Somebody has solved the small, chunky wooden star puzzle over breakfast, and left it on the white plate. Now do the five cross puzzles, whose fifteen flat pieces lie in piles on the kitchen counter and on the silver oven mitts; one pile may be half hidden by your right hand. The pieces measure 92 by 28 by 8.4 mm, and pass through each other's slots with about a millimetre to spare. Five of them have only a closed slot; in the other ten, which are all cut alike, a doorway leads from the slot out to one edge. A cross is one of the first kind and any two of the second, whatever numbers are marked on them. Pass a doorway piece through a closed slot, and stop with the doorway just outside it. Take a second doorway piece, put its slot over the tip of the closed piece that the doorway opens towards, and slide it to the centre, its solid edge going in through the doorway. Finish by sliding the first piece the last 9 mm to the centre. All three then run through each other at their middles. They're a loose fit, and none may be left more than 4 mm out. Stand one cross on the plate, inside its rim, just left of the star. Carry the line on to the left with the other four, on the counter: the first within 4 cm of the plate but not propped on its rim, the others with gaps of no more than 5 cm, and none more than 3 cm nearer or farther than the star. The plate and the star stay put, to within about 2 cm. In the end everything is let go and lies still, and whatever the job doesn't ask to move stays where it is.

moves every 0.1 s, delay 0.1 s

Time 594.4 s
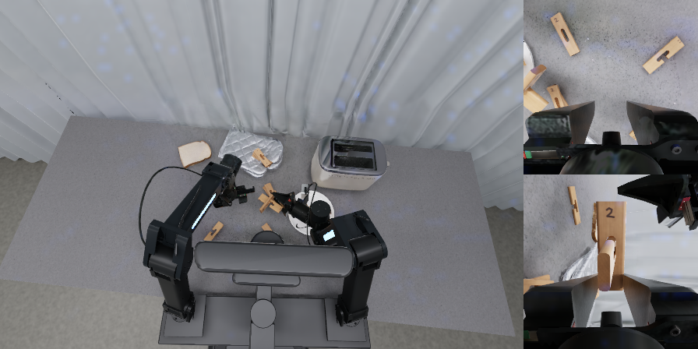C567 R514727328422522559487403519027 L477728318510599498401510492041

R505495507493515511490 L468539485507547508500
R504495505495513510490 L474548483502538507500
R504495503496511509490 L479548484500531506500
R503497502497508506490 L487542490500521503500
R503499501497505504490 L492537493500515502500
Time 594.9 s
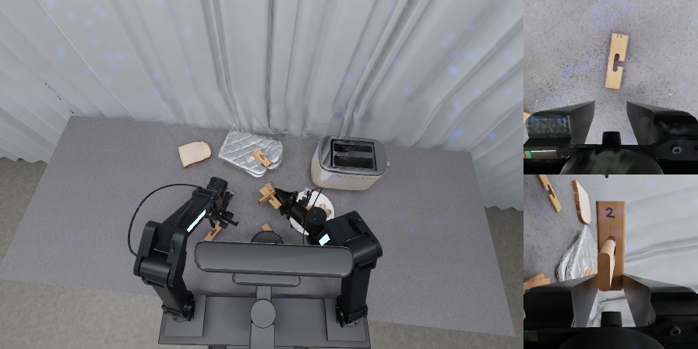C567 R515724330434517573506404527027 L462748308500600498414501551041

R501501500498502502490 L497526499502508500500
L499519501502504500500
L500509503
L501503503
L501500502
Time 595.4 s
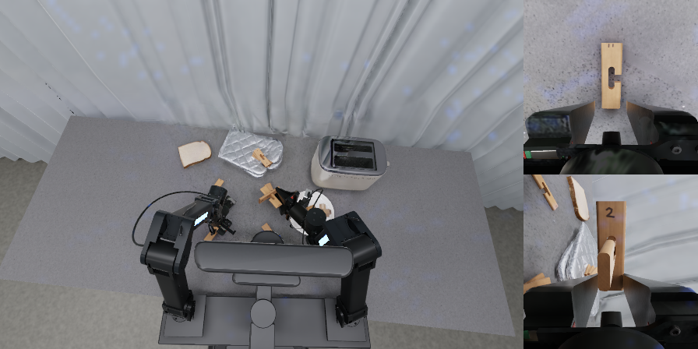C567 R516724331435517575509405529027 L461758306499600499419500559041

hold
hold
hold
hold
hold
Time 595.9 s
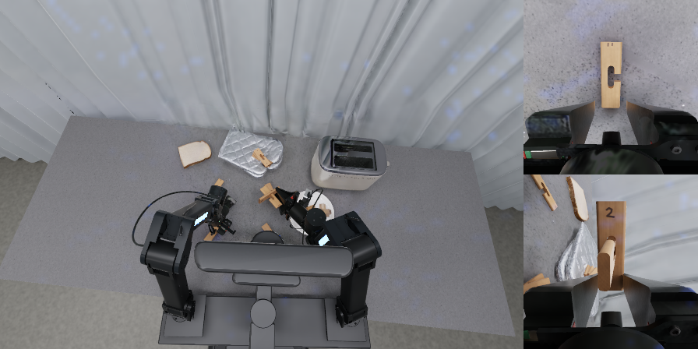C567 R516724331435516575509405529027 L461758306499600499420499559041

hold
L500506500
L500511500500501499500
L500513500
L500513501
L501509501
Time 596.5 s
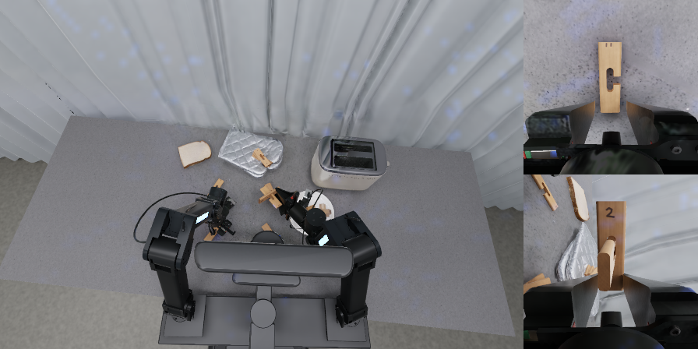C567 R516724331435517575509405529027 L460762306499600499420499560041

L501506500
L502503500
L502502499
L501501499
hold
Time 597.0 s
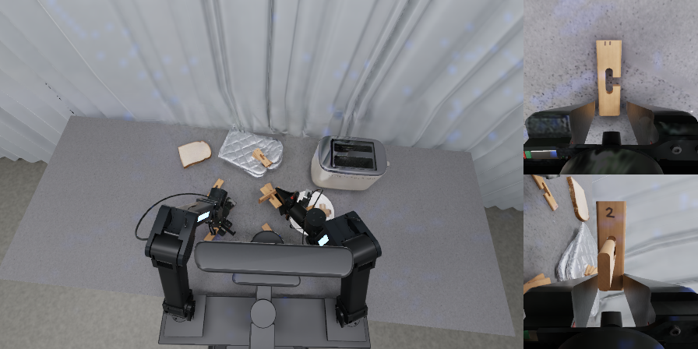C567 R516724331435517575509405529027 L460764306499600500420499560041

L501500499499500500474
L501500499499500500474
L500500500500500500486
L500500500500500500490
L500500500500500500490
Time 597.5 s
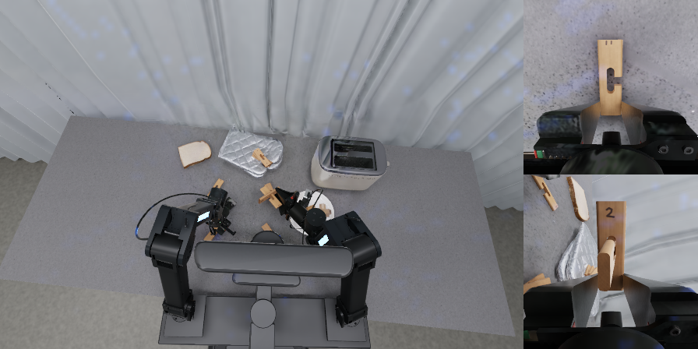C567 R516724331435517575509405529027 L461764306499600499420500560027

L500500499500500500490
L500497500
L500495500
L500488500
L500483500
L505472504502500498490
L510464507504500496490
L524456516510500488490
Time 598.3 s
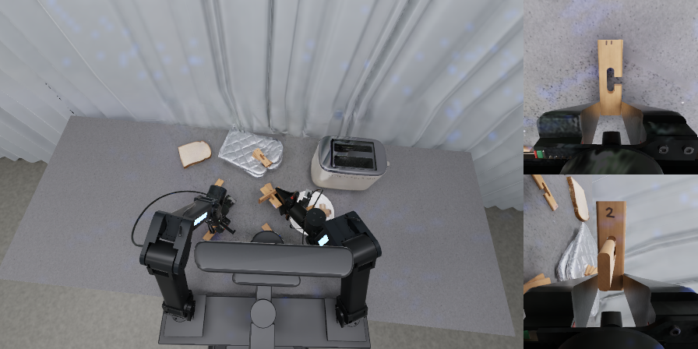C567 R516724331435517575509405529027 L461756307500600501420499560027

L537454520515501482490
L544450522517502478490
L546448522518504477490
L545445517518505477490
L545442514518506477490
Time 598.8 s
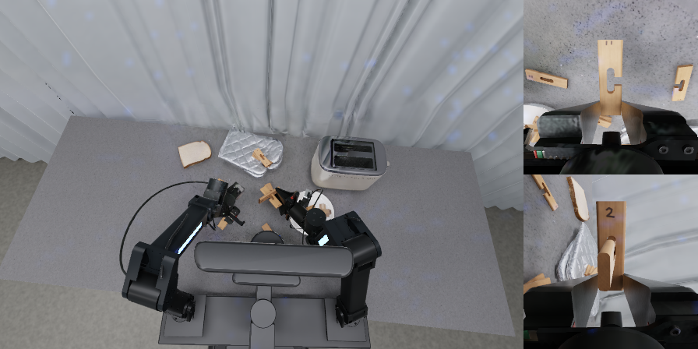C567 R516724331435517575509405529027 L479733315530593523424508564027

L542443509516507478490
L540444507515507479490
L537457509512506484490
L535468512510505488490
L526483513506503493490
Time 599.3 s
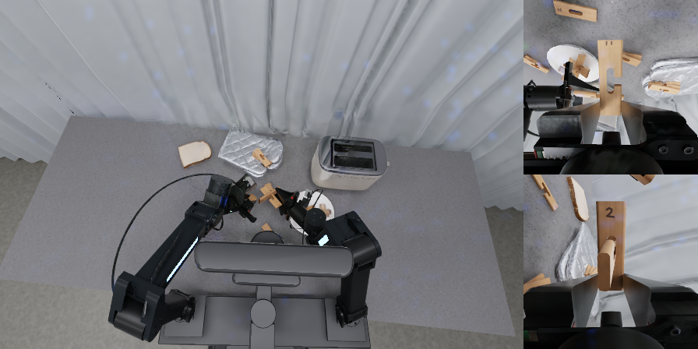C567 R516724331435517575509405529027 L497711319558573536435515574027

L519492512503501496490
L510495508502500498490
L504494506
L501494505
L501495504
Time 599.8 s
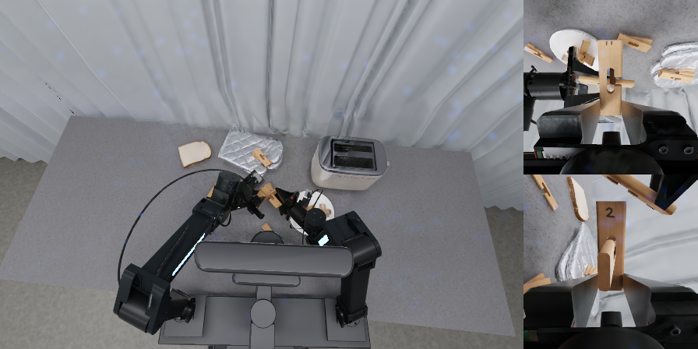C567 R516724331435517575509405529027 L503710321562569537437516576027

L501495504
L501495504
L501496503
L500498502
hold
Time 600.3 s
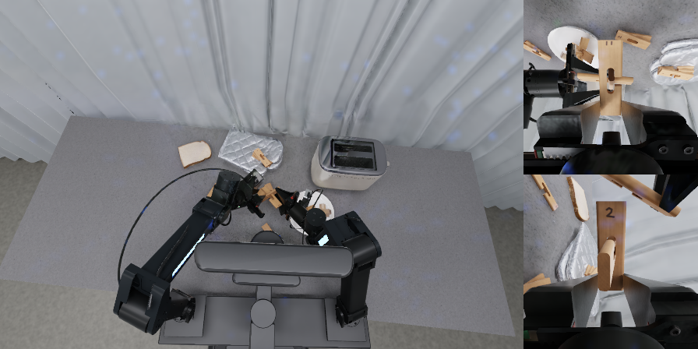C567 R516724331435517575509405529027 L504709322562569538437516576027

hold
hold
L502501501
L505503503
L505505503
L504505503
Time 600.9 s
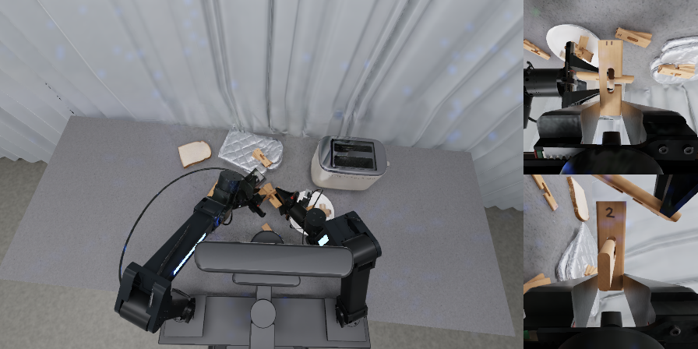C567 R516724331435517575509405529027 L505709323562568538437515576027

L503504502
L502503502
L500502503
L498502503
L498503502
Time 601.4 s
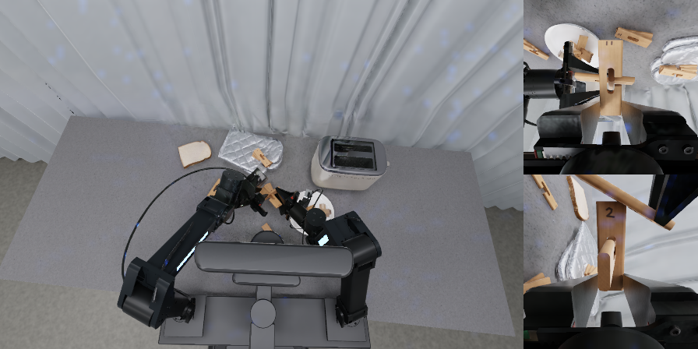C567 R516724331436517575509405529027 L506710324562568538437515576027

L498503502
L498504500
L497505499
L496507497501500499490
L496507496
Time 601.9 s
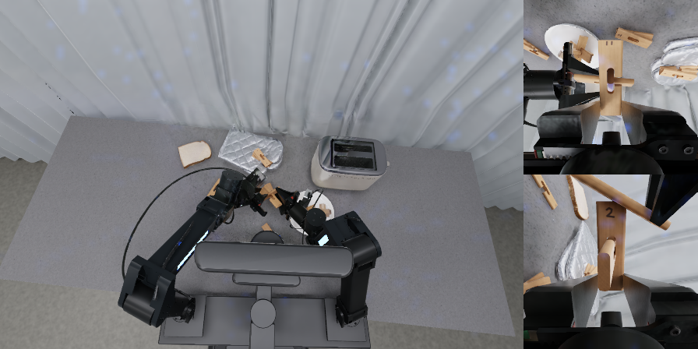C567 R516724331436517575509405529027 L505712324563568538437516576027

L496505496503499497490
L496504496505499495490
L496504497506499493490
R501498501 L496503498507498491490
R501498501 L497502499508497491490
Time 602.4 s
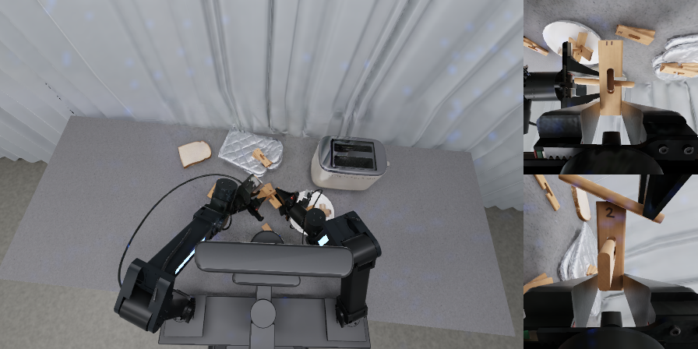C567 R515725330435518574509405530027 L504713322568559543438516577027

R501497501 L497501499508497491490
R500497501 L497501499506498492490
R500498501 L498502500505498494490
L499503500504498495490
L499503500503498495490
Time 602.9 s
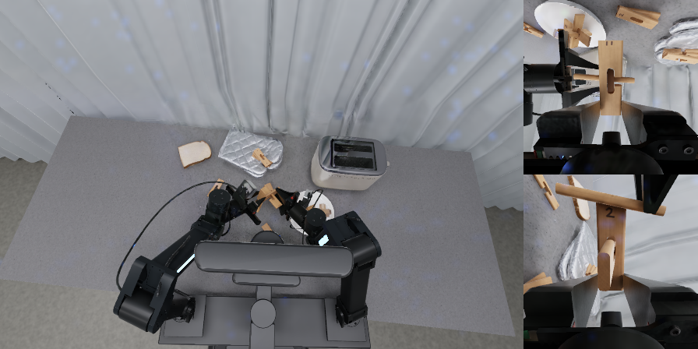C567 R516724331436517575509405529027 L504712322574543552438515577027

L499502500503498495490
L500502500503499496490
L501501501504499495490
L501500501504499495490
L501500501503499495490
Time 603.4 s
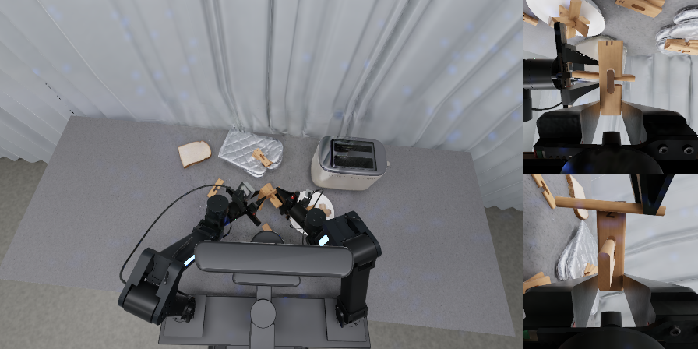C567 R516724331436516575509405529027 L505712323576533556437515577027

L502500502503499496490
L501500501502499497490
hold
hold
L500502499
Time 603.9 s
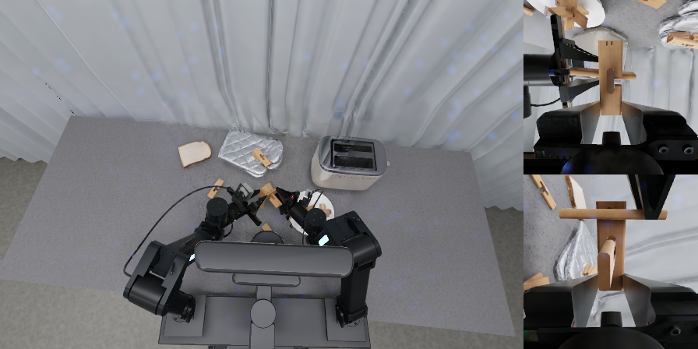C567 R516724331436516575510405529027 L505711323577527557438516577027

L500502499
L499502499
hold
hold
hold
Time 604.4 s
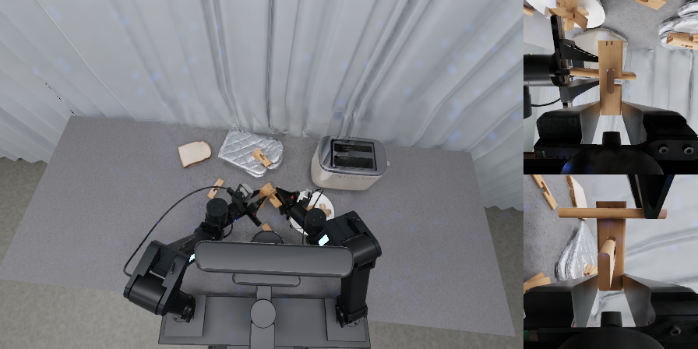C567 R516724331436517575509405529027 L505712323577527558437516576027

hold
L503502502500502499490
L506502504501504498490
L508501505501505498490
L509501505500506498490
L508501505500504499490
L507501504
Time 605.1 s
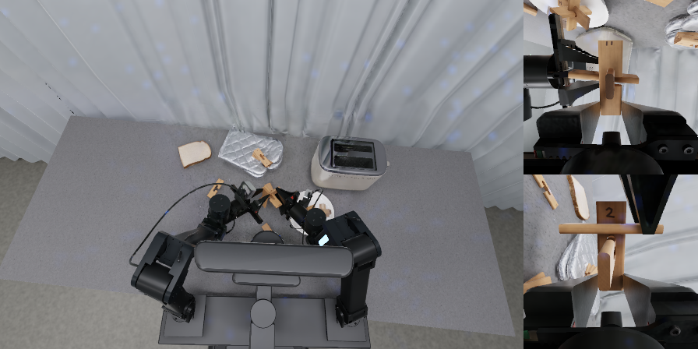C567 R516724331436517575509405529027 L508713325581526553442517579027

L506501504
L505501505
L505501505501498500490
L505501505501495501490
L505501506501494502490
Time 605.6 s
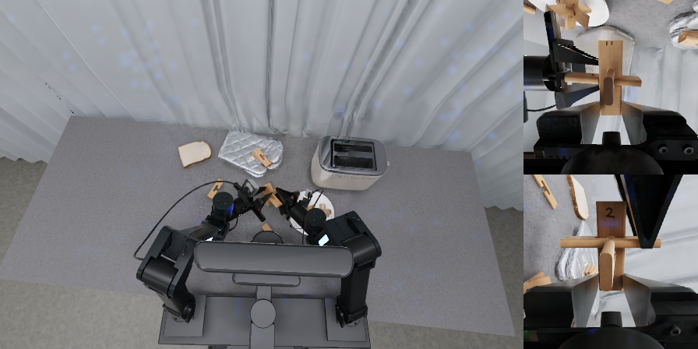C567 R516724331436517575509405529027 L511714327580525554442517579027

L506501506500495501490
L504501505500497501490
L501501503
hold
hold
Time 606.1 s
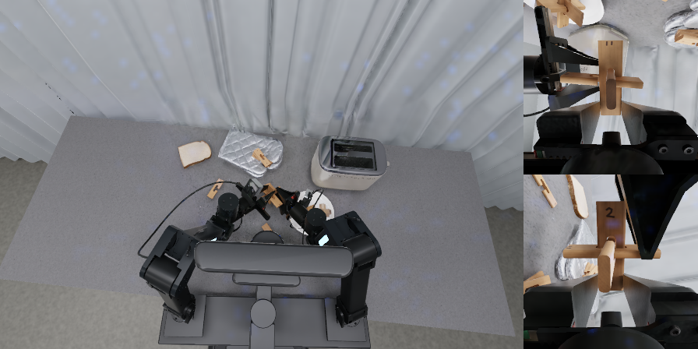C567 R516724331437517575509405529027 L512714329577526558437515576027

hold
L500501501500500500516
L500501500500500500516
L500500499500500500511
R502500502 L499499499
R502500502 L496499497
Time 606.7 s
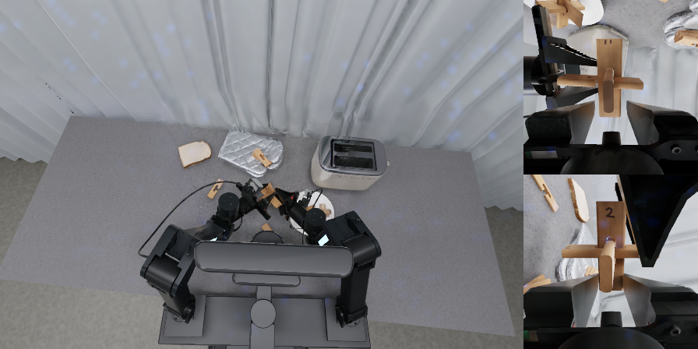C567 R515724330435517574509405529027 L513714329577526558437515576041

R502500501 L495498495
L491496492
L488494490
R500504504498501499490 L482494497491496495500
R499508507495501498490 L478495504482491491500
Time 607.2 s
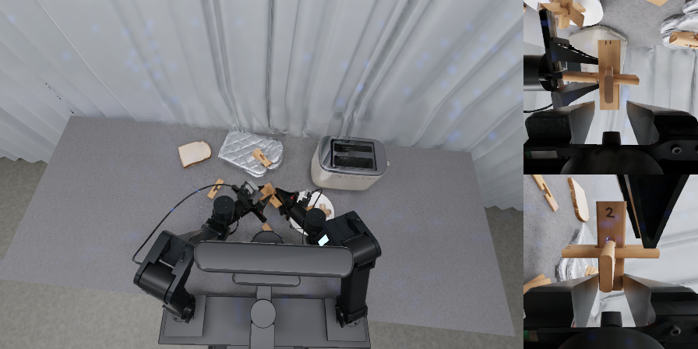C567 R515724331435517574509405529027 L508713327576526559436517575041

R496515511490501495490 L477502518469483485500
R495520513487501493490 L480507529460478480500
R495523513484501490490 L478514533455472477500
R495525511482501489490 L476520532453469477500
R497522507481501488490 L474527526454467478500
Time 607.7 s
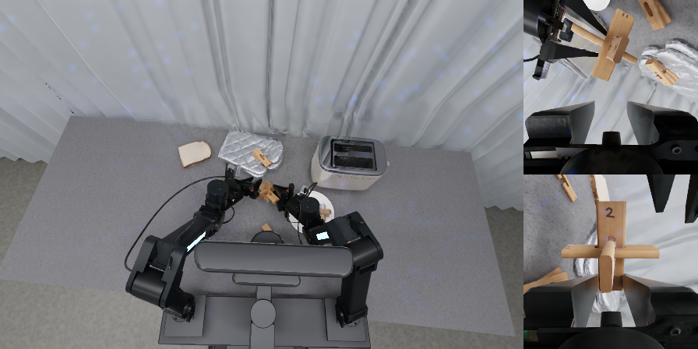C567 R514732336439536571501411546027 L499713339565541564429564530041

R499520503480500487490 L472530522455465479500
R501516498480500487490 L469534515456462481500
R503514494480500487490 L466536511457460482500
R505510489480499487490 L464537504459458484500
R507506486480499487490 L463537499460457486500
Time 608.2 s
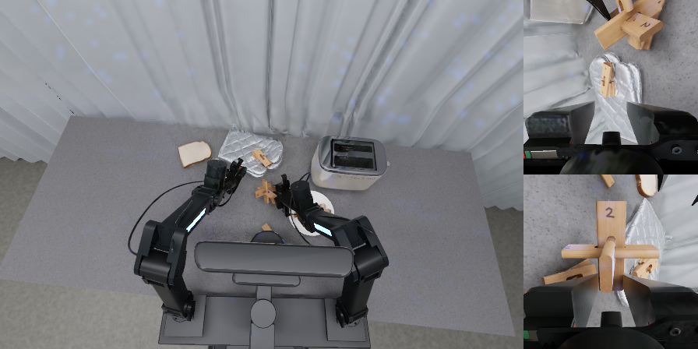C567 R514738338448565555487430571027 L486726350544569558460572444041

R509500481481499487490 L462535493462455489500
R511497477480499486490 L461533490463453491500
R513494474481498486490 L460529485465450493500
R515493471481498486490 L459526481467449495500
R515498471483498488490 L461520478470449498500
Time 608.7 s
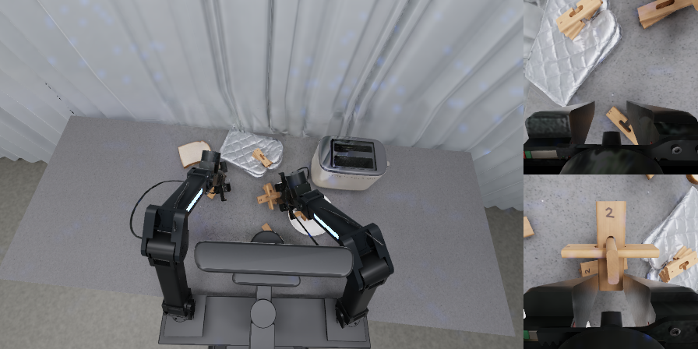C567 R517736330462587532475457587027 L468740349521591535527529408041

R514503473485498489490 L463516476471451501500
R510508481490499493490 L469510477476457503500
R506510490494500496490 L473507477480463504500
R503508495497500498490 L480504480485473504500
R502505496 L485503484488480503500
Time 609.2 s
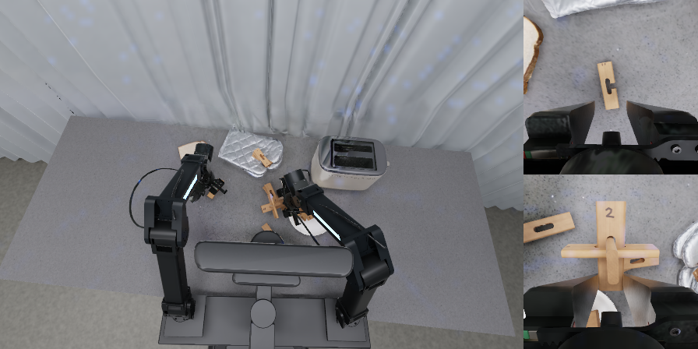C567 R521737322471594517470474592027 L454744343504599510580503440041

R502502498 L491503487492489502500
R502502498 L496503490495496501500
R502502498 L498503492496499501500
R502502498 L498503493496499501500
R502501498 L498502493496499501500
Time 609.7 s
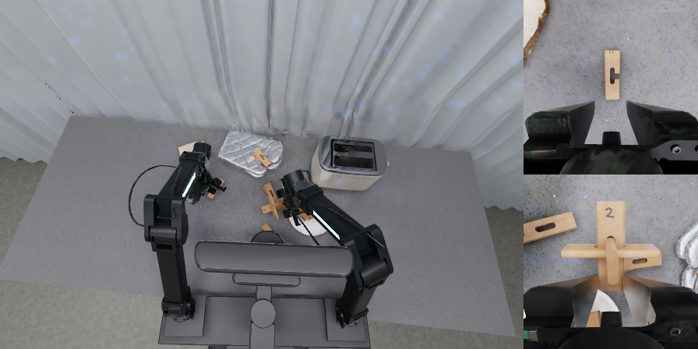C567 R521738322471594516470475592027 L452744342501600504587501451041

R501501499 L498502493497500501500
L498502495
L499501497
hold
hold
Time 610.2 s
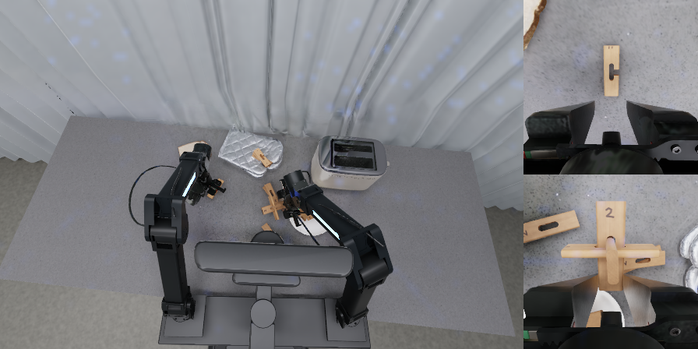C567 R521738321472595515470476592027 L451745340500600502587501451041

hold
hold
R501506499501504498490 L500508500
R503512497502508497490 L500516500
R505520497506516496490 L500526501
R506524498509523497490 L500531502
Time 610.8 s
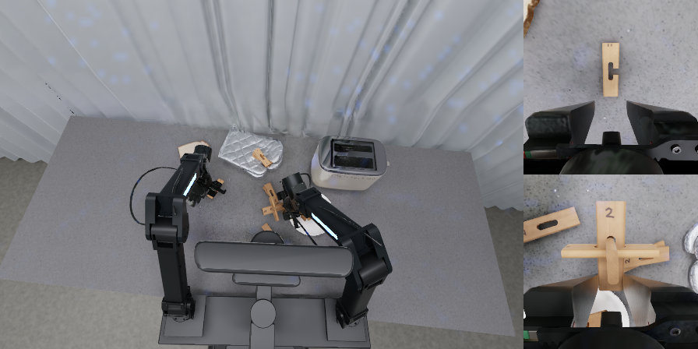C567 R522742320476595518474476594027 L451749339500600501587500451041

R504518503515529500490 L500526503
R502510508520532503490 L500518504
R497503508522533508490 L500509504
R494499506523532511490 L500504502
R494500501521526513490
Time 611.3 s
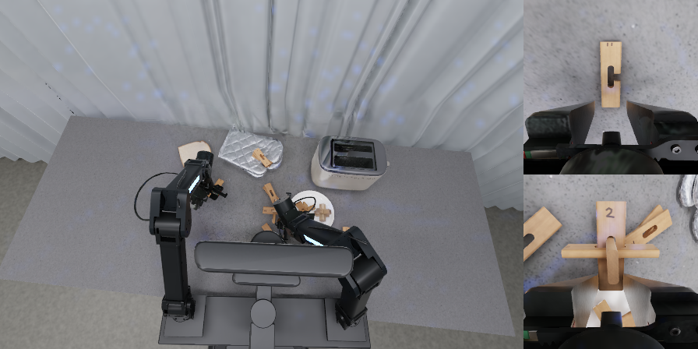C567 R524751318491588548515454587027 L451758340500600501587501451041

R495504497518521513490
R498509496511514510490
R499510498507509507490
R500509500504505504490
R500508500502502502490
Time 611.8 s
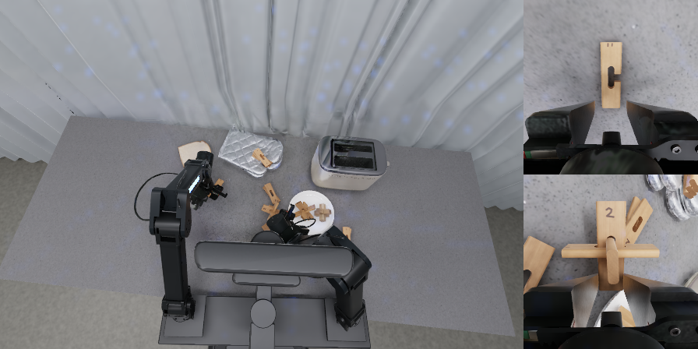C567 R522755317495575566541441570027 L451758340500600502587501451041

R500506500
R501505499
R501503499
R501502499
R501501499500501500514
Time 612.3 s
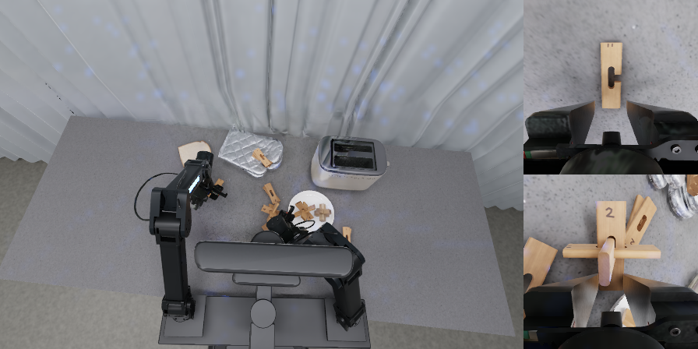C567 R522757317495574567542441569027 L451758340500600502587501451041

R501501499500501500512
R502500498500500500507
R502500497
R501497495
R500494495
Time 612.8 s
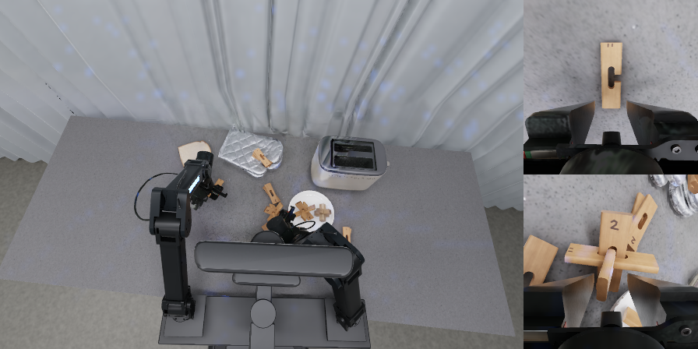C567 R522757316495574567542441569038 L451758340500600502587501451041

R500491492
R502490489
R503487486
R503485484
R489484488497492499500
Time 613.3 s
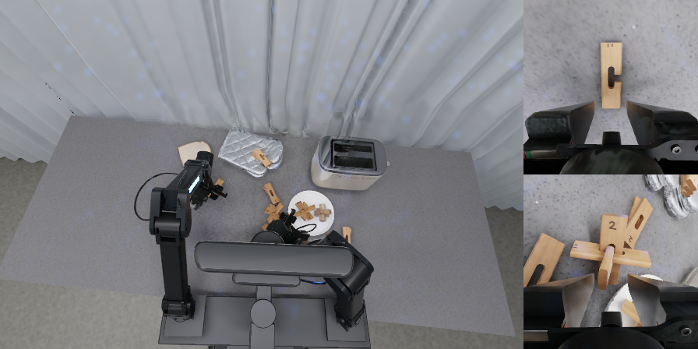C567 R522752312495574567542441569038 L451758340500600502587501451041

R476484493495483498500
R458485507494469497500
R447487519495460496500
R447486531500455494500
R452485536504454492500
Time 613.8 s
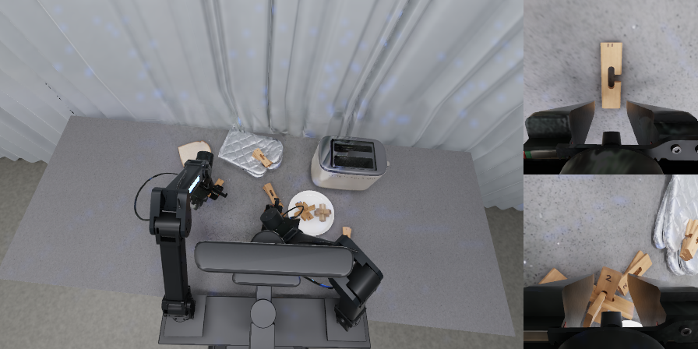C567 R505744318472577557511444582038 L451758340500600502587501451041

R463482545510457489500
R471480550514460487500
R485479554516466483500
R494479556517470479500
R505481556517472474500
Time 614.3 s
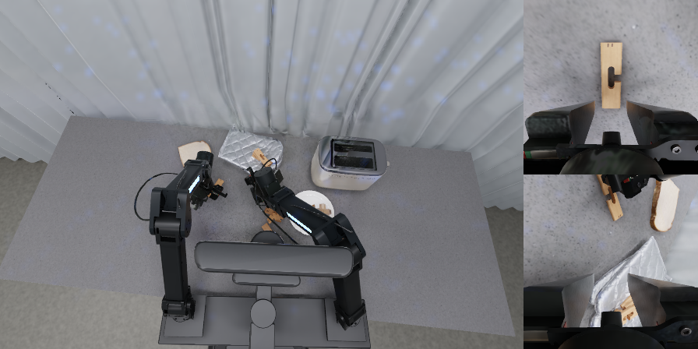C567 R491734344455576548454435560038 L451758340500600502587501451041

R512483555517473471500
R521488549516472466500
R526492544514470463500
R527502531510463462500
R526510519506458463500
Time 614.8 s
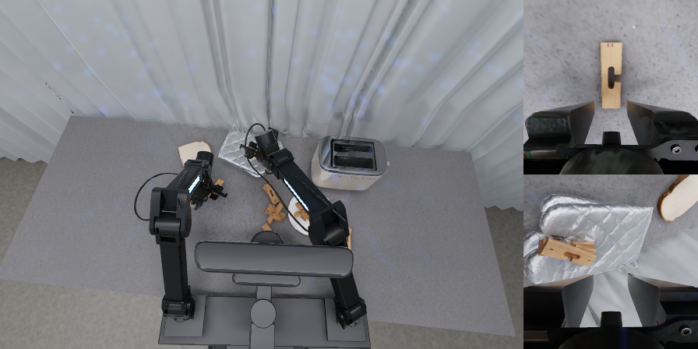C567 R498724371471581550410459514038 L451758340500600502587501451041

R523525505502454466500
R520534496499452470500
R513540492497460479500
R508543491497470487500
R501531495499482495500
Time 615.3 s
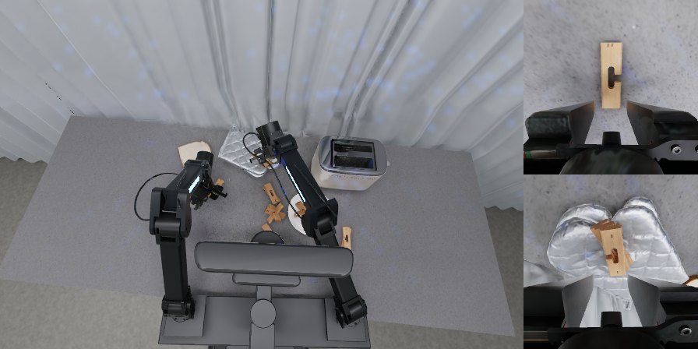C567 R508737373482592535412500452038 L451758340500600502587501451041

R497521499501491499500
R496509502501496501500
R496500503
R496498503
R497502500
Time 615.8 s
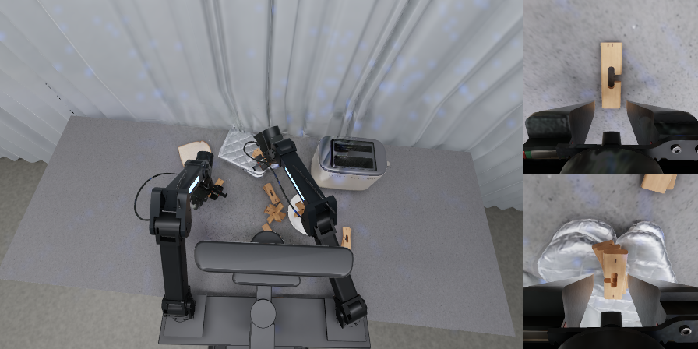C567 R509744372482593532418504442038 L451758340500600502587501451041

R497502500
R497501500
R497501500
R498502500
hold
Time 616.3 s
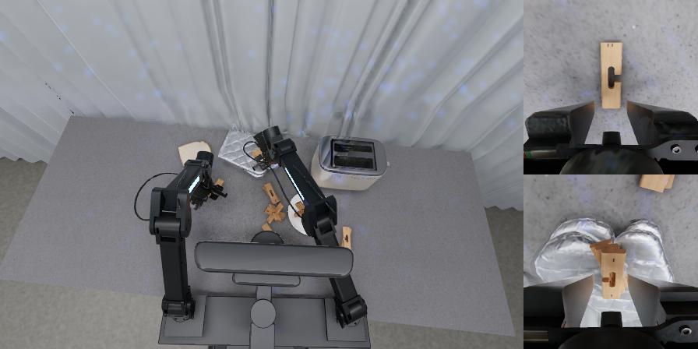C567 R508744372480593532419503442038 L451758340500600502587501451041

hold
hold
hold
R500505500 L500505500
R500510500500501500500 L500510500
R500513500 L500513500
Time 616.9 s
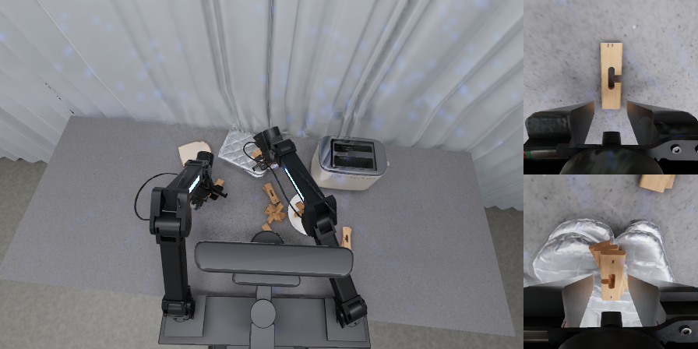C567 R508745372480593531419502442038 L451759340500600502587501451041

R499512501 L500512501
R499506502 L500508501
R499503501 L500505501
L500502501
hold
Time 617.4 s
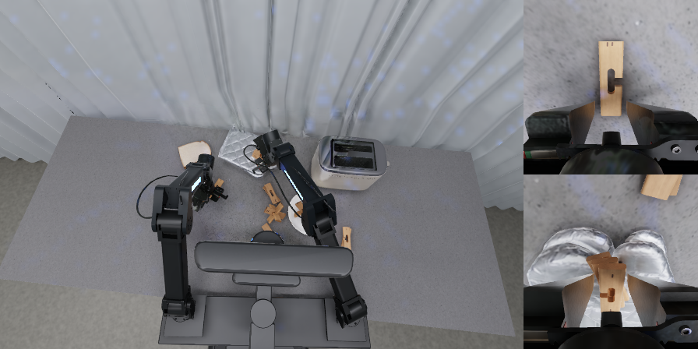C567 R508750372480593531419502442038 L451763340500600502587501451041

hold
hold
R500499500500501499478 L500500500500500500474
R501499501500501499478 L500500500500500500474
R501499500500500500489 L500500500500500500486
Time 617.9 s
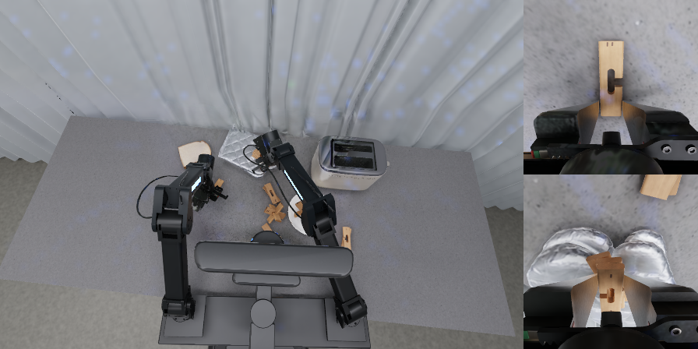C567 R508750372480593532418503442028 L451764340500600502587501451028

R501500500500500500489 L500500500500500500490
R500499500500500500489 L500499500500500500490
R500498500 L500500500500500500490
R501496500 L500497500
R501494500 L500495500
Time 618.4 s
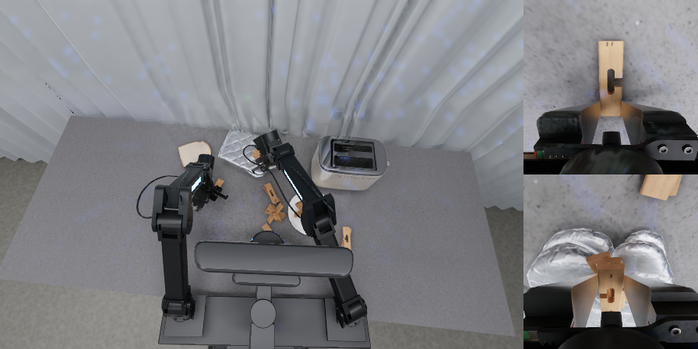C567 R508750372481593532418503442027 L451764340500600502587501451027

R500487500 L500488500
R500481501 L500482500
R495476497501495500490 L500472501
R490475492500490499490 L500467500
R478489480499476498490 L500461499
